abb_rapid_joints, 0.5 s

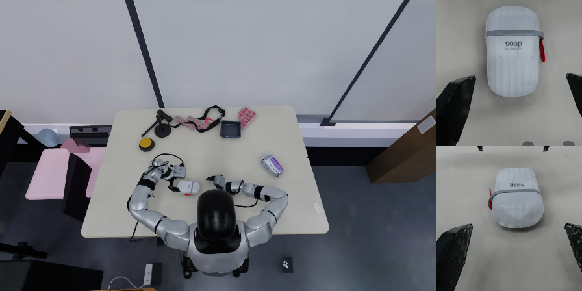R joints -60 -49 85 0 61 -10 17, 262 40 57, 17 93 -32, 98 -18 -3, 81. L joints -70 69 -65 17 -27 3 -80, 283 163 82, -12 -47 -87, -98 17 4, 81. Camera -159 8 1133, 52 -3 -85, -6 -100 0
T_ROB_R: MoveAbsJ [-59.7,-48.8,84.9,-0.1,60.9,-10.2,16.8], vmax, fine, tool0;
T_ROB_R: g_MoveTo 80.7;
T_ROB_L: MoveAbsJ [-69.6,69.1,-64.7,16.7,-27.5,2.6,-79.9], vmax, fine, tool0;
T_ROB_L: g_MoveTo 81.3;

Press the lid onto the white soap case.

T_ROB_R: MoveAbsJ [-59.9,-48.8,84.8,0.1,60.9,-10.0,17.0], vmax, fine, tool0;
T_ROB_R: g_MoveTo 81.4;
T_ROB_L: MoveAbsJ [-70.1,69.8,-64.5,16.0,-26.8,3.5,-79.1], vmax, fine, tool0;
T_ROB_L: g_MoveTo 81.8;
